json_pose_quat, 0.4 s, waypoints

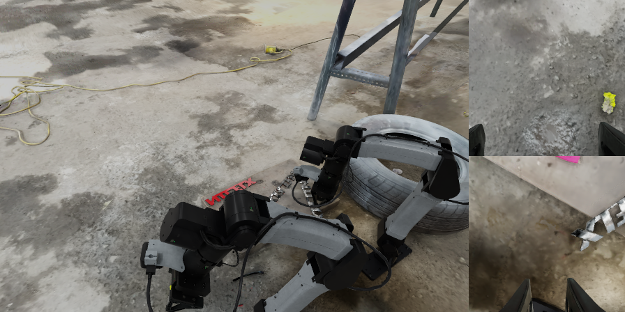R 193 -81 183, 10 8 -99, 50 -87 -2, 26. L 95 437 310, 24 52 -82, 90 -44 -2, 79. Camera -250 505 916, 66 -41 -63, -53 -85 0
{"right": {"position": [0.193, -0.081, 0.183], "rotation": [0.025, -0.965, -0.256, -0.059], "gripper": 0.026}, "left": {"position": [0.095, 0.437, 0.310], "rotation": [0.165, -0.812, -0.502, -0.247], "gripper": 0.079}}

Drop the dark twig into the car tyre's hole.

{"right": {"position": [0.189, 0.060, 0.127], "rotation": [0.014, -0.874, -0.485, -0.027], "gripper": 0.025}, "left": {"position": [0.091, 0.458, 0.311], "rotation": [0.167, -0.785, -0.545, -0.241], "gripper": 0.080}}
